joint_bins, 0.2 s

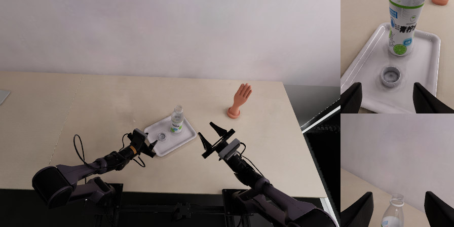R joints 27 64 -9 -19 -60 3, 227 -118 294, 70 68 19, 66 -73 19, 59. L joints -40 73 -14 -6 -23 6, 250 124 117, 70 -50 -51, -59 -81 0, 59. Camera -113 28 951, 53 1 -85, 6 -100 3

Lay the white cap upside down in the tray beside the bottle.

128 128 128 128 128 128 153 128 129 128 129 128 127 154
